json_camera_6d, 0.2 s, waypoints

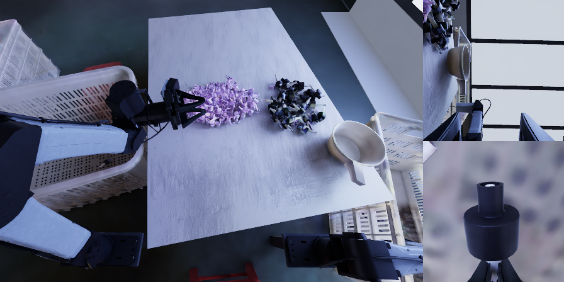R 680 498 802, 5 46 89, 17 87 -46, 7. L -31 -97 474, 98 -18 11, 1 -48 -88, 45. Camera 572, 0 -46 -89
{"right": {"position": [0.680, 0.498, 0.802], "rotation": [0.984, -0.176, 0.034, 0.172, 0.871, -0.461], "gripper": 0.007}, "left": {"position": [-0.031, -0.097, 0.474], "rotation": [-0.207, -0.860, 0.467, 0.008, -0.479, -0.878], "gripper": 0.045}}

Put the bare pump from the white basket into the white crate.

{"right": {"position": [0.682, 0.496, 0.799], "rotation": [0.984, -0.176, 0.034, 0.172, 0.871, -0.460], "gripper": 0.046}, "left": {"position": [-0.031, -0.097, 0.474], "rotation": [-0.207, -0.860, 0.467, 0.008, -0.478, -0.878], "gripper": 0.046}}
